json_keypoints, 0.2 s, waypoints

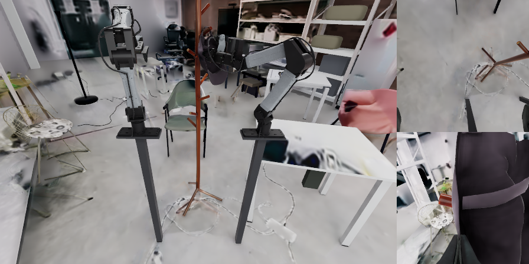R 282 -17 1342, 66 75 7, 74 -62 -25, 2. L 281 353 1307, 46 0 -89, -2 -100 -1, 98. Camera -796 14 1518, 85 0 -53, 0 -100 1
{"right": {"points": [203.4, -107.3, 1333.5, 274.0, -10.2, 1344.4, 290.6, -24.3, 1338.7]}, "left": {"points": [225.7, 353.9, 1413.8, 279.8, 294.4, 1306.9, 282.3, 412.5, 1307.6]}}

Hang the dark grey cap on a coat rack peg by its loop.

{"right": {"points": [208.2, -101.7, 1322.2, 282.1, -7.4, 1334.2, 296.6, -20.3, 1329.4]}, "left": {"points": [225.7, 353.8, 1413.9, 279.8, 294.2, 1307.1, 282.4, 412.4, 1307.8]}}
